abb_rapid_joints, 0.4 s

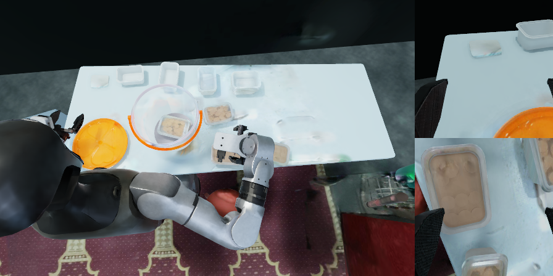R joints 42 -58 -49 -11 3 -11 77, 130 -336 132, 32 21 -92, 93 -26 27, 81. L joints 3 11 26 -26 -5 31 -39, 295 211 111, 93 -25 -29, -25 -97 3, 82. Camera -17 -239 764, 27 -2 -96, -9 -100 0
T_ROB_R: MoveAbsJ [41.7,-58.5,-48.7,-11.3,3.1,-10.6,76.7], vmax, fine, tool0;
T_ROB_R: g_MoveTo 81.0;
T_ROB_L: MoveAbsJ [3.0,10.9,26.3,-26.0,-5.2,31.4,-39.2], vmax, fine, tool0;
T_ROB_L: g_MoveTo 82.2;

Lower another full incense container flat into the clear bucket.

T_ROB_R: MoveAbsJ [42.0,-59.4,-36.8,-4.4,-8.6,-21.0,68.0], vmax, fine, tool0;
T_ROB_R: g_MoveTo 82.2;
